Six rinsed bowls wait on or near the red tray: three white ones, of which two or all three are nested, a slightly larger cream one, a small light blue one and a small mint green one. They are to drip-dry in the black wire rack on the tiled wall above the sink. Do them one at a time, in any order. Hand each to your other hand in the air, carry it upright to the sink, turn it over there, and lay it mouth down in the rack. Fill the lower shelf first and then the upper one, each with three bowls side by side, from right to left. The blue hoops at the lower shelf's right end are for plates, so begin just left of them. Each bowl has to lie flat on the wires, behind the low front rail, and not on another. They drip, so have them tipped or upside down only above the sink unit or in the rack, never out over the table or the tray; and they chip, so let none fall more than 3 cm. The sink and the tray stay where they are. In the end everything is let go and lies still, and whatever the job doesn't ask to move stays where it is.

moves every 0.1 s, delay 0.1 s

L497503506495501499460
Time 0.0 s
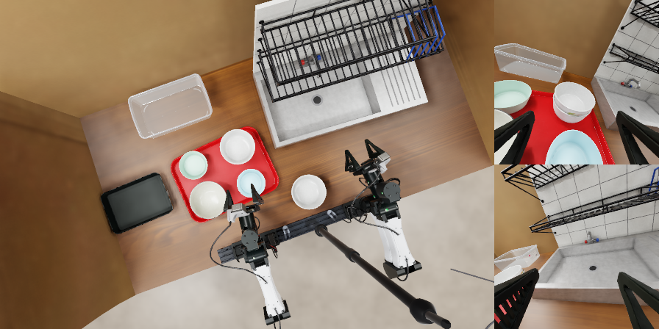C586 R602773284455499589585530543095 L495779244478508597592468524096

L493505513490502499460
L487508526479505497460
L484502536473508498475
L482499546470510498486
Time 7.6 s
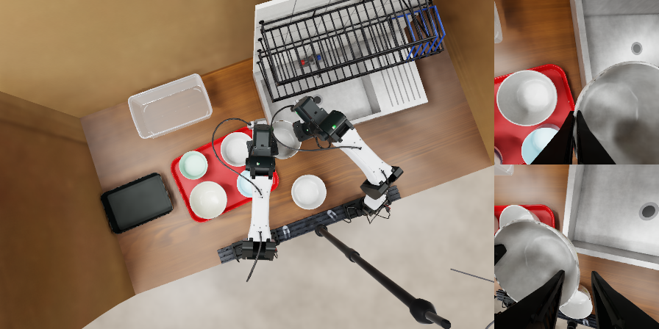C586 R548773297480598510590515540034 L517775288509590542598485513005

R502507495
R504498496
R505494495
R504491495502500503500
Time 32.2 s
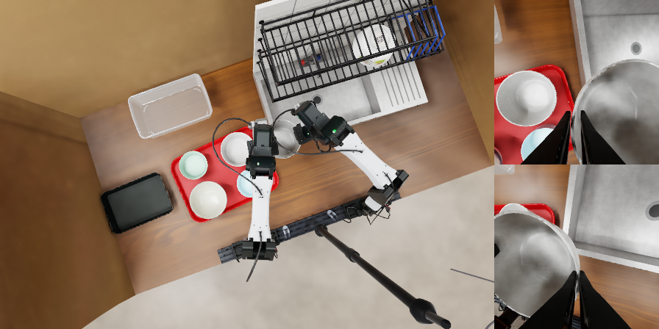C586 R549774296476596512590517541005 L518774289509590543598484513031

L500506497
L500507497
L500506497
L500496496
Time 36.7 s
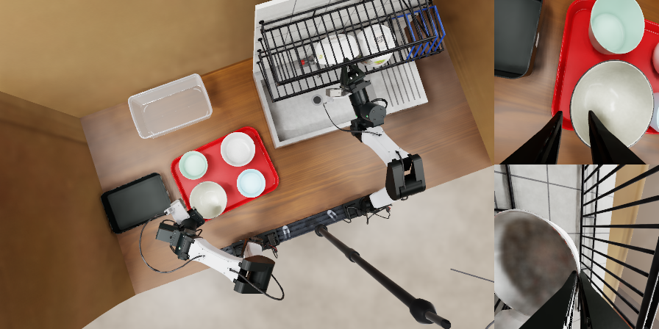C586 R580734349455458579514409460005 L447798221492590543582482554031

R502499505
R502499503
R501499502
R501499501
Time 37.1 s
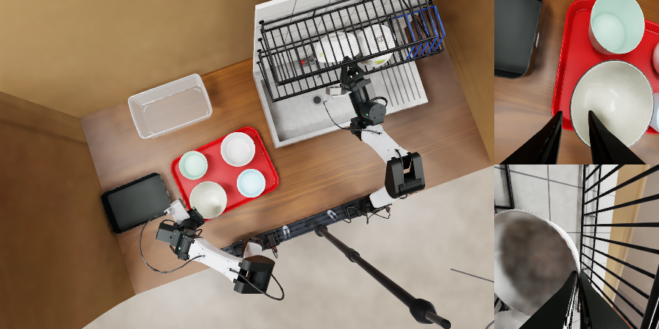C586 R580734350455458579513410459005 L447798221492590543582482554031

hold
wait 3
R501503498500500500507
R501506496
R502511491499500500500
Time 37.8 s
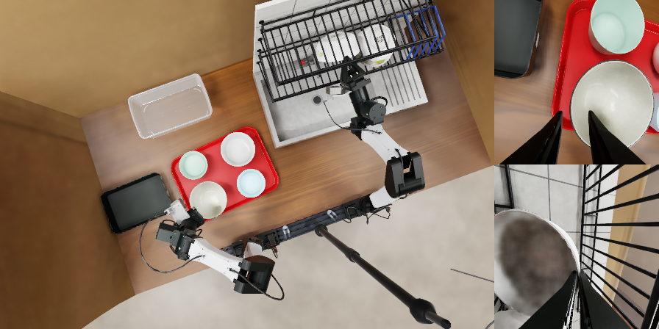C586 R581733350455457579513410458005 L447798221492590543582482554031

R503516486497500500500
R504522484494500499500
R504521482494500499500
R505524481492500498500
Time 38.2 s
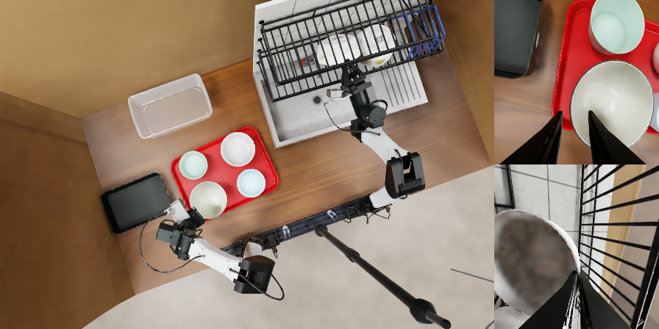C586 R582734347455456578513411457005 L447798221492590543582482554031

R504529482491500498500
R504533483491500498500
R504537484490500498500
R503541486489500498500
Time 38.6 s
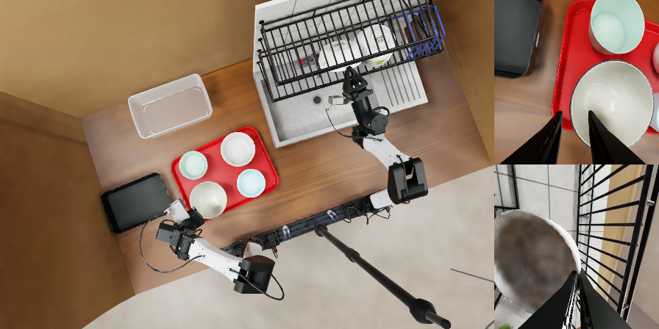C586 R583736341455456578512411457006 L447798221492590543582482554031

R503544488488500498507
R502546491488500498500
R502547492488500498500
R501547494488500498500
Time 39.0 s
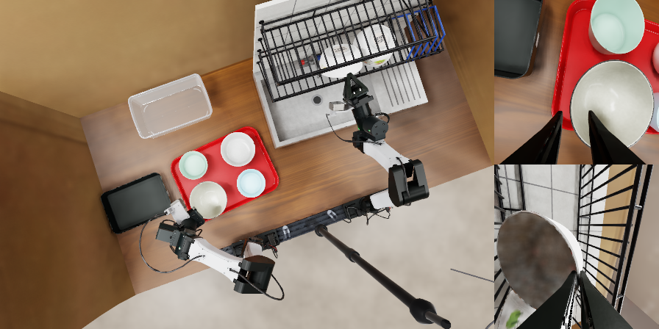C586 R584739338455455578512411456007 L447798221492590543582482554031

R500548496487500498507
R499545499487500498500
R499543501487500498500
R499542502487500498500
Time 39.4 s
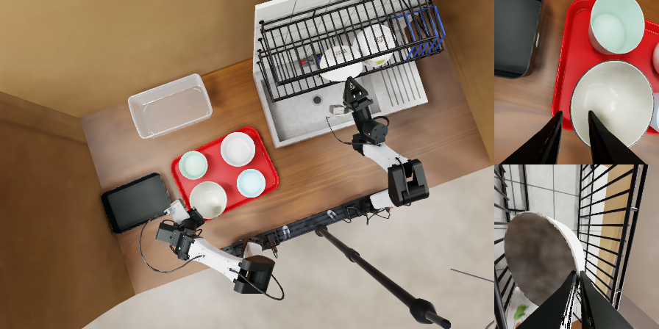C586 R585740336456455577512411456007 L447798221492590543582482554031

R499542502487500498500
R498542502487500498500
R498541502487500498500
R498537503488500498500
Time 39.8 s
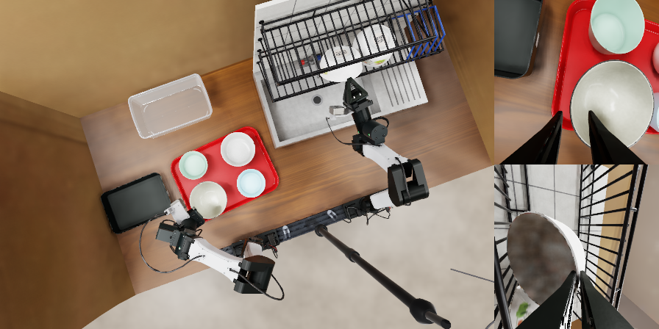C586 R585742335456456578512411457008 L447798221492590543582482554031

R499530504490500498507
R499521504492500499500
R499510502496499500507
R500498499
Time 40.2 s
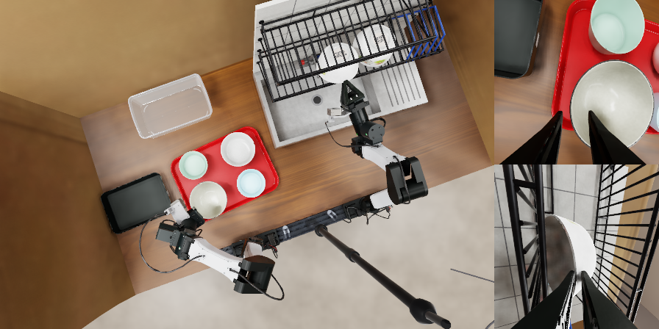C586 R585752337455466583509406467011 L447798221492590543582482554031

R500492498
R500489498503500501500
R500489498503500501500
R501488497504500501500
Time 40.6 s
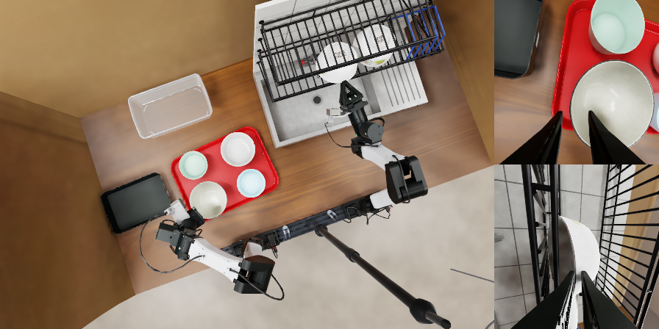C586 R585754337455469583509405469011 L447798221492590543582482554031

R501488497504500501500
R501488497504500501500
R501488498504500501500
R500489498504500501500
R500495496499500499517
R500502495493500498517
R501508490487500496510
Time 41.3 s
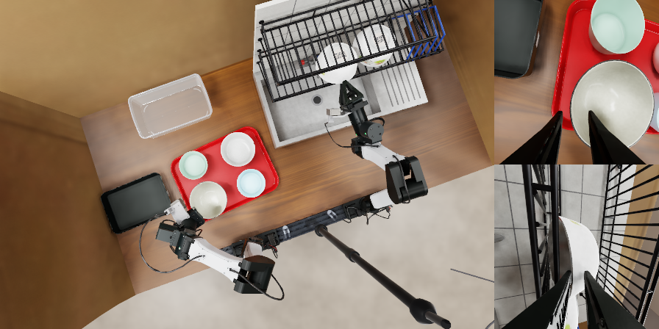C586 R585756337454473585508404474026 L447798221492590543582482554031

R502509485484500495500
R504501476483500495500
R506491469485499495500
R503473478486499496500
